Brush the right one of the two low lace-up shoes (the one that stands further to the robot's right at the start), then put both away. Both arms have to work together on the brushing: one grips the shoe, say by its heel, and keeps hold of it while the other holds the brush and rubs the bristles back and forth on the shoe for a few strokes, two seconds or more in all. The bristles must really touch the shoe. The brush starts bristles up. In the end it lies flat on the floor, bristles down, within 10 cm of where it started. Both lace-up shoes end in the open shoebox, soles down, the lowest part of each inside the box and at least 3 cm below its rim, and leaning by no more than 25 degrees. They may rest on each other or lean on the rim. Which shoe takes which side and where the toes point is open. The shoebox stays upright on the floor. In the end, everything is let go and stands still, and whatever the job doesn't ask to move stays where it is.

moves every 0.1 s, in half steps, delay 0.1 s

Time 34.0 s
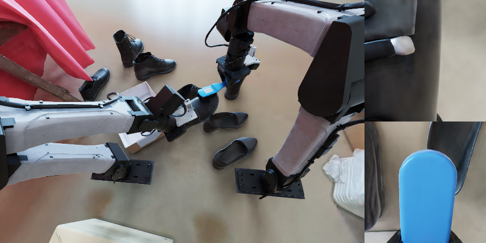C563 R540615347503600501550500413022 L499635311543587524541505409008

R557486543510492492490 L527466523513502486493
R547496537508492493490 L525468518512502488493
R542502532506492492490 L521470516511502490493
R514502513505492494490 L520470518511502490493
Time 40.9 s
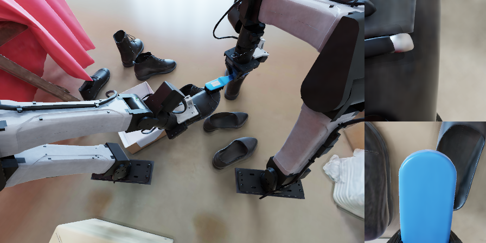C563 R544611352502600505551504414022 L499631313544586526542506410008

R507468490 L374514434441470548494
R502480486 L363516416428464553494
R493496481497496497490 L375502426429458545494
R482502481499494497490 L392486438433452536494
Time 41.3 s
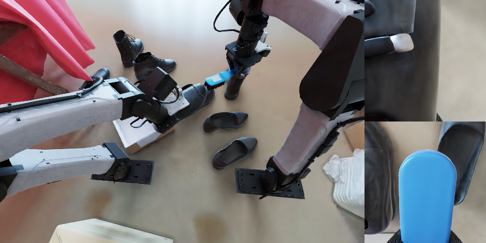C563 R544606352502600505551503414022 L488626314530593520555500416008

R472512479501494498490 L410480451439450527494
R464520473501494498490 L423478456440448526494
R460526471503494497490 L430490455438448525494
R459520479509496500490 L434498452436448524494
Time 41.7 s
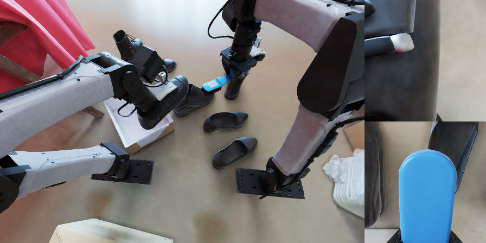C563 R540610348503600500554498416022 L479617318522597514573494432008

R456518485513496499490 L439510446436448524494
R458514485515496500490 L443514441434448525494
R456512485517496501490 L447516438434448525494
R457510483519496502490 L446514440432448524494
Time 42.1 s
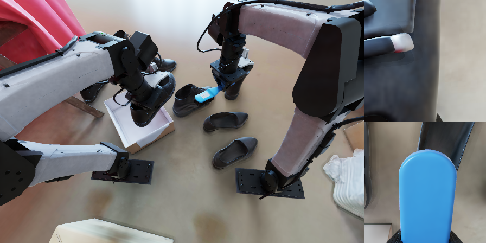C563 R533617342505600497558494419022 L474614321515599507587490452008

R455510482521496503490 L447510438432448524494
R456510480520496505490 L449508437432448524494
R453514477520496505490 L453506435429448525494
R451518473518494504490 L454504431428448524494
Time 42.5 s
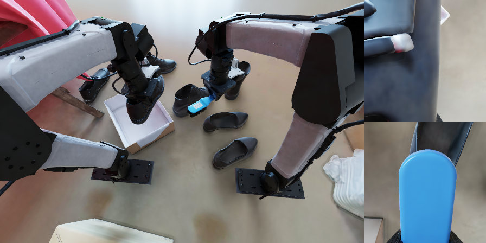C563 R527622336506600498562494421022 L469612326511599498596489475008

R447524467518494504490 L453500430428446524494
R445526466520494505490 L453498428426446523494
R446530460519494506490 L455494425423446524494
R445530457521494507490 L458492424421448524494
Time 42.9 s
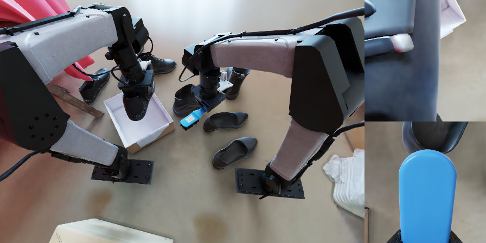C563 R519630327508600498566493426022 L465611330508599489600491499008

R446532456520492509490 L462494428424450523494
R445534453520490509490 L464492433425450521494
R446540454519488511490 L468504439431456517494
R447544452517486510490 L472514441436462515494
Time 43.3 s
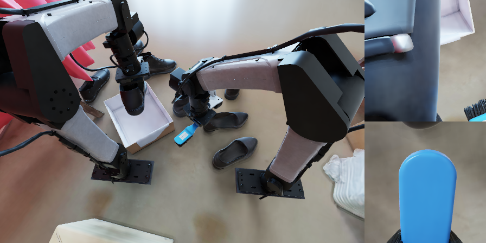C563 R512639316509600501572494431022 L461610335508598480598496521008

R452556461515486511490 L480540447447472511494
R456568471515488511490 L488558459457478507494
R466586489512494508490 L489562447457484507494
R470600498510500507490 L488564429453486507494
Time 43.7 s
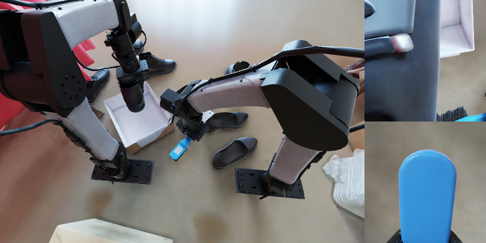C563 R506648307507600504579497438022 L460614340509597480595498531008

R475598506510502507490 L487554413448488507494
R478592510511502509490 L487542408447488506494
R480582511511502509490 L487532413449490505494
R482574511511502509490 L487528413449490505494
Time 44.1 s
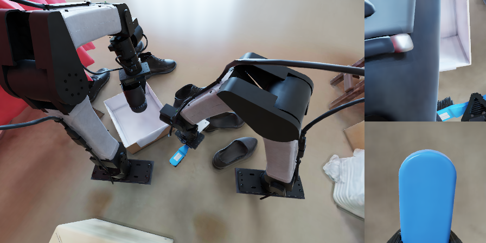C563 R504663306508600504579496439022 L460618342510598481595497532008

R484560510509500509490 L488528411449490505494
R490550508510500507490 L489528409448490507494
R492536507508500506490 L489530409448490507494
R496530505508500506490 L489530409448490507494
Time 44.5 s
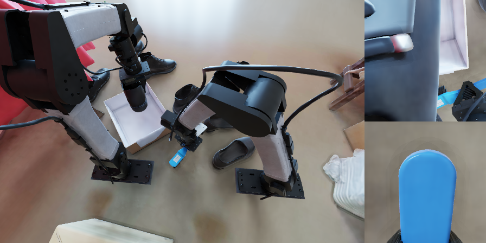C563 R503673306506600505579499438022 L460618343510598483595496532008

R497518503507500503490 L489530407448492507494
R499512502507500503490 L488528406447492506494
R500506500505500502490 L488528405447492506494
R502506501 L488528405447492506494
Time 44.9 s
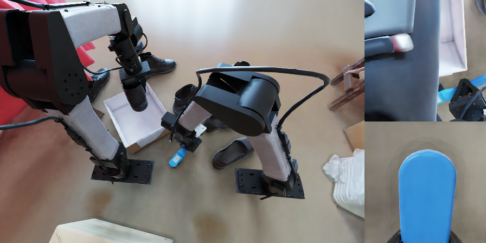C563 R502675307505600506579500438022 L460618343510598483595496532008

R504506500 L488528405447492506494
R505506498 L487528404447492506494
R505506498 L488528405447492506494
R505506498 L489522409449492505494
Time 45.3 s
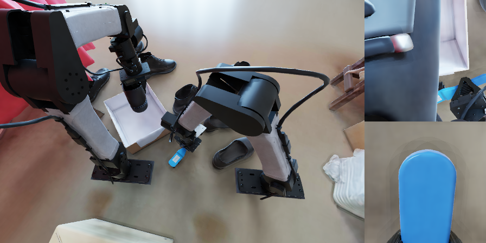C563 R502675307504600507579501438022 L460619342510598481594497533008

R505506498 L490512416455492506494
R505506498 L489510418455492506494
R504504500 L487510417455494506494
L487510417455494506494
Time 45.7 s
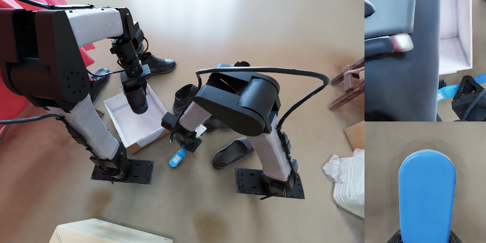C563 R502675307504600507579501438022 L460620342510597479594497533008

L487510417455494506494
R504502500 L487510417455494506494
R504502500 L487510417455494506494
L487510417455494506494
L488506420458494505494
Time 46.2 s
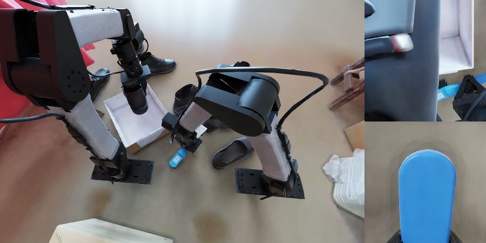C563 R502676307504600507579501438022 L460622341510597477594498534008

L491494428464496506494
L493486438470498504494
L494484445474498504494
L494484445474498504494
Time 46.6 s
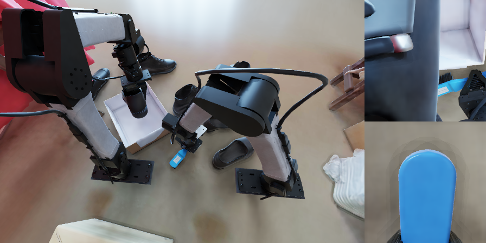C563 R503676307504600508579501438022 L459624338509596472593501536008

L494484447474498504494
L494484447474500504494
L494484447474500504494
L494484447474500504494
R497498501502500501526 L499496464484500502494
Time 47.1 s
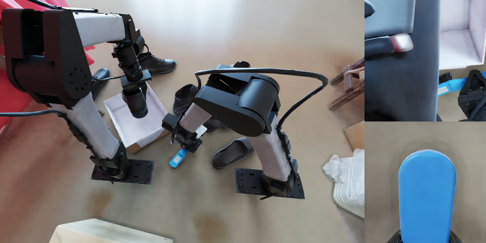C563 R503676307504600508579502438022 L459624338510596472593501536008

R497498501502500501526 L504508482496498500494
R497498501502500501521 L511524500505500498494
L516536518514500498494
R499482502 L515540524517502497494
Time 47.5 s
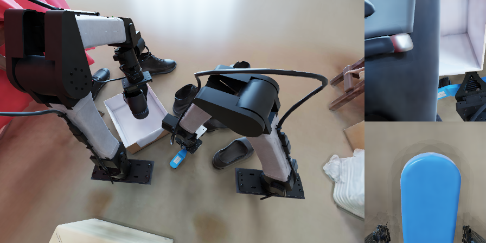C563 R503676307504600509579502438046 L460627339510596475593500537008

R500466500 L513546524514502498494
R500440500 L509550513507502499494
R500416500 L506554507
R506394496 L504558502
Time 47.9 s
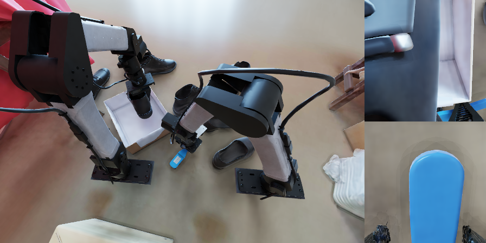C563 R502673307503599510579504438046 L461634344512598484593494537008

R512384492495500496500 L501556503
R526378481494500493500 L501554503
R535374476494500493500 L501552503
R551378466494500493500 L502550505498500504494
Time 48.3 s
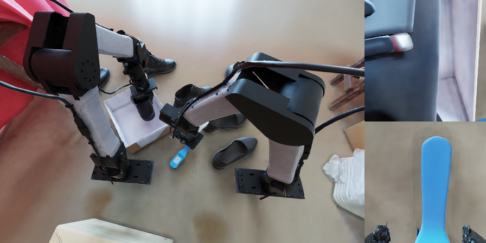C563 R502657307501599511578506438046 L461644347512598484593494537008

R566384457494500493500 L502550510502500505494
R575404451493500490500 L502550516509498509494
R584422446491500487500 L502550521517498512494
R566454457491500487500 L503550523525498518494
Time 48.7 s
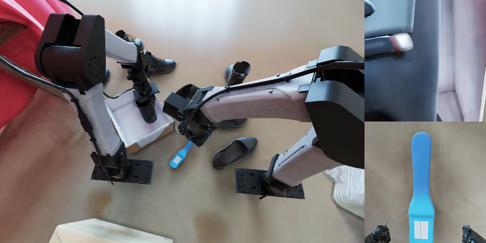C563 R507640303498599513578509438046 L462651347513598485592494539008

R547476469491500487500 L504548526532498521494
R531490479492500488500 L503546517532500526494
R523492482493498490500 L504542511534500526494
R520492485494498493500 L503534503530500525494
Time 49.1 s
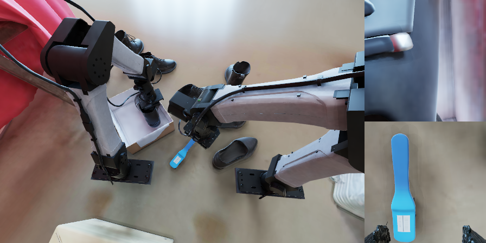C563 R512637301501599511578506438046 L464659347508599494592495539008

R519492487494500493500 L501528498526500525494
R518492489494500493500 L498520499522500523494
R518492489494500493500 L496518500521500521494
R518492489496500494500 L492516494515502520494
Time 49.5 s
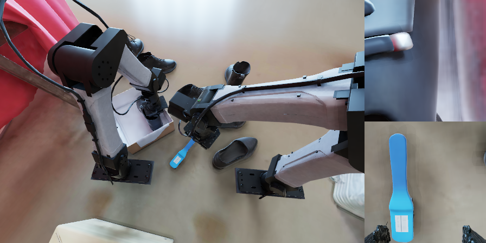C563 R512637300502599511578506438046 L467665344500600505593498537008

R517492488496500494500 L489516486509502519494
R517492488496500494500 L486510492505502518494
R517492488495498496500 L485506495502500514494
R518492490495500496500 L483502499502500514494
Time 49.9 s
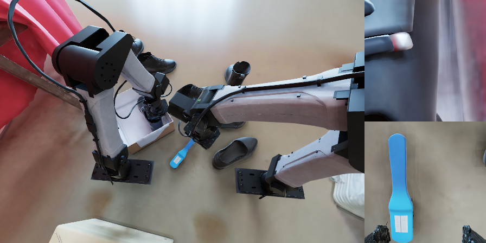C563 R512637300502599511578505438046 L468667343498600509593499536008

R518492490495498496500 L482502496502500514494
R515490491495498496500 L482502496501500513494
R515490491495498496500 L481502494501502513494
R515490491495500496500 L481502494501502513494
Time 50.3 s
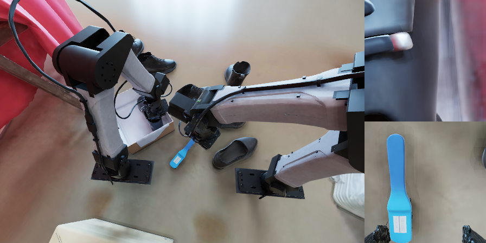C563 R512637300502599511578505438046 L468668343498599510593499537008

R515490491495500496500 L481502494501502513494
R515490491495498496500 L481502494501502513494
R515490491495498496500 L483502494501502513494
R515490491495498496500 L483502494501502513494
R515490491495500496500 L481500494500502515494
R515490491495498496500 L481502494500502515494
R512490492 L481502494500502515494
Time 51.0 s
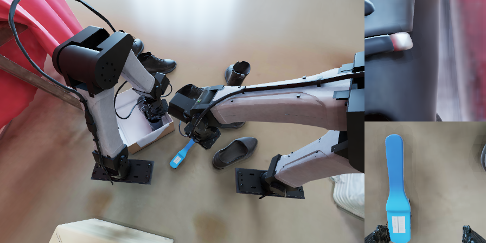C563 R513637300503599510578504438046 L468668343498599510593498537008

R510490493 L481500494499502513494
R510490493 L482500492499502513494
R510490493 L482500492499502513494
R507490494 L484500493499502513494
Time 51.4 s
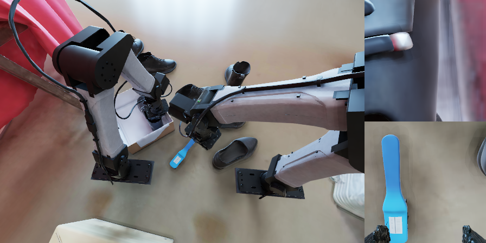C563 R513637299504599510578503438046 L468668343497599511593499537008

R506490496 L484500493499502513494
R503490497 L484500493499502513494
R503492497 L484500493499502513494
R501494498 L484500493499502513494
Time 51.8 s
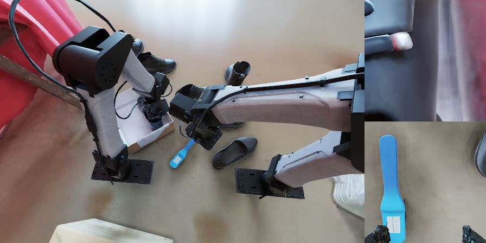C563 R514636299504599510578503438046 L468668343497599511593499537008

R501494498 L484500493499502513494
R501494498 L486502492498502510494
R501494498 L492502494499502508494
R501494498 L494502493498502505494
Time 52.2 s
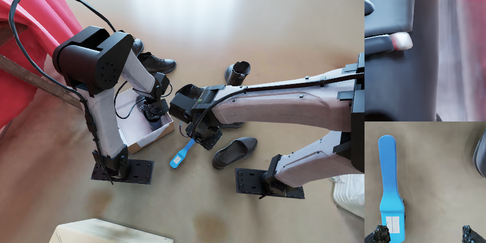C563 R514636299504599509578502438046 L466667344494599512593501537008

R501494498 L495502491
R500496500 L495502491
L495502491
L495502491
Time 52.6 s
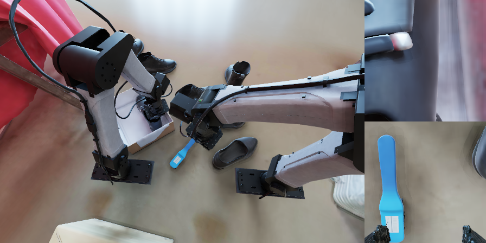C563 R514636299504599509578502438046 L466667344494599512593502537008

R496498498 L495502491
L498506490495502502494
L499512487494502499494
L496512480493502497520
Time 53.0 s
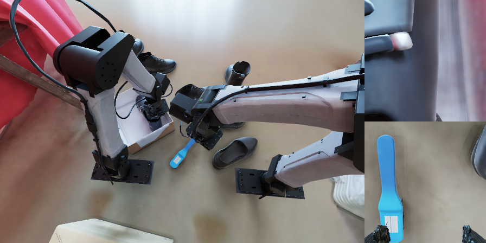C563 R515636299505599509579502438046 L466668344493599512593502537008

L496508476491500496520
L494504464485500495515
L497502453478502495500
R496498500 L488478429468502499500
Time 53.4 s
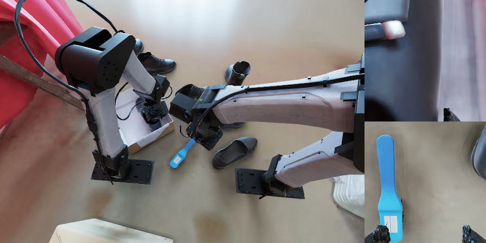C563 R515636299505599509579502438046 L465669341492599509593504537026

L480454409459502503500
L483422417464502501500
L487398432470502499500
L495380467482508496500
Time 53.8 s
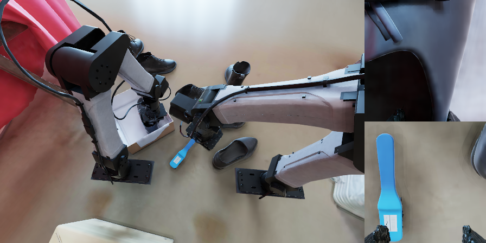C563 R515636298504600509579502438046 L463665334488599499593511536026

L501370494491514496500
L500380535502526496500
L493396563508534497500
L469432583507542503500
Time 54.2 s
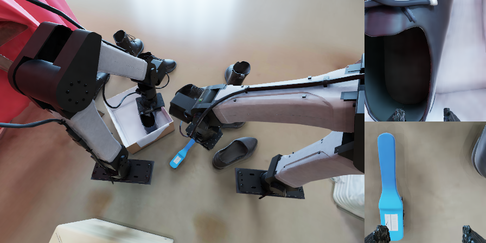C563 R514636298504600509579502438046 L463646338488599501595511529026

L452460597507546508500
L433482614510550511500
L425500626513552515500
L413504623512554517507
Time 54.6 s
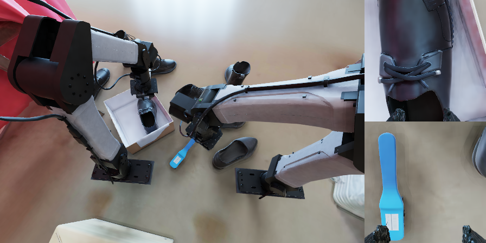C563 R514636299504600509579502439046 L455640353484598509598514513026

L410500622514554517507
L400496615512554517513
L392498607510552518509
L384500597507552519508
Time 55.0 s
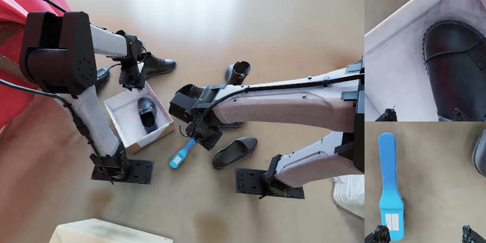C563 R514636299504600509579502439046 L441642366478597514597522495036

L382500591507550519500
L379500579505546518500
L377498572505542518500
L373500561505532513500
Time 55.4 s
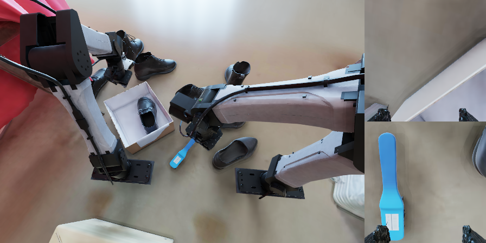C563 R514636299504600509579502439046 L419644376472594518591532475044

L370500553504522511500
L375502542504510506500
L382504532503502503500
L401506525502498501500
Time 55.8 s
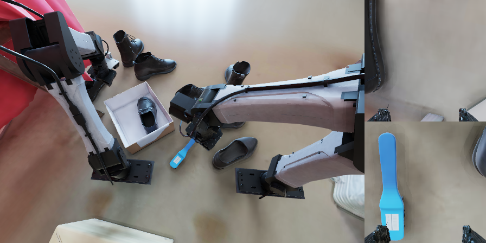C563 R514636299504600509579502439046 L398646381467593518588537470044

L416510521503496499500
L434514525504498500500
L447518529509498500500
L461524528509502500500
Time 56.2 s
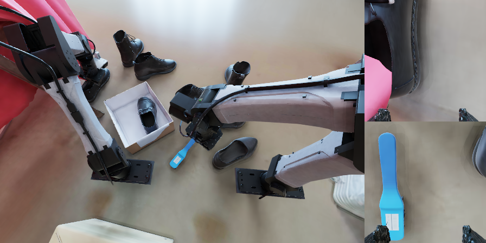C563 R514636299504600509579502439046 L385648383464592517588539474044

L469524530511502500500
L477514531511504500500
L481502533513504499500
L483492532513504499500
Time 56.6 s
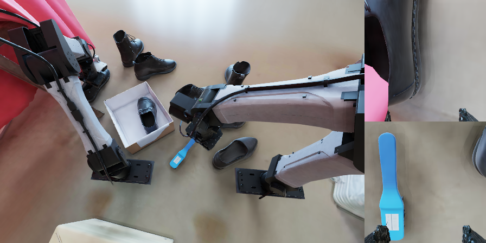C563 R514636299504600509579502439046 L382652383464592516588539474044

L483490532513502499500
L484490530513502499500
L485492528512502499500
L486492526512502499500
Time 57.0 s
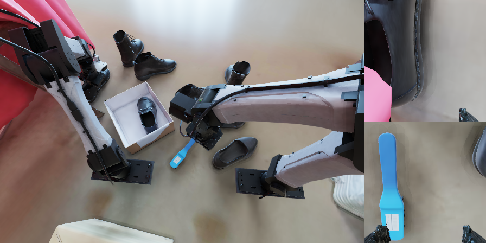C563 R514636299504600509579502439046 L382652383464592517588540474044

L486492526512502499500
L486492526512502499500
L486494526512502499500
L486492526512502499500
L489494524510502498500
L494498519508504497500
L494500517508504497500
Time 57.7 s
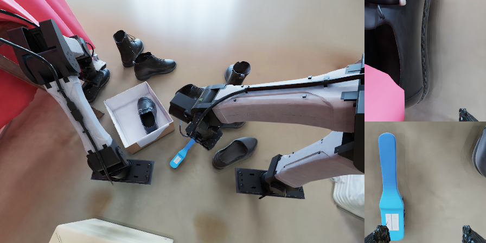C563 R514636299504600509579502439046 L381651384463591518588541475044

L494500517508504497500
L494500517508504497500
L495502515506502496500
L495502515506502496500
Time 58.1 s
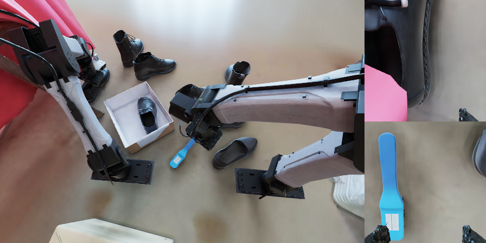C563 R514636299504600509579502439046 L381651385463591519588541475044

L497502516506502496500
L495502515506502496500
L495502515506502496500
L495502515506502496500
L497502516506502496500
L497500516506502496500
L499500513506502496500
L500500511506502496500
L500500511506502496500
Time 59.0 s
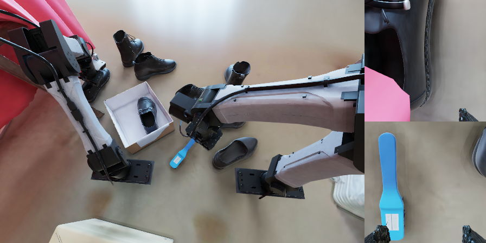C563 R514636299504600509579502439046 L380651385462591519588541475044

L490510522509504495500
L482518534511504494500
L470532537513504495500
L466542537513504495500
L468548527509504495500
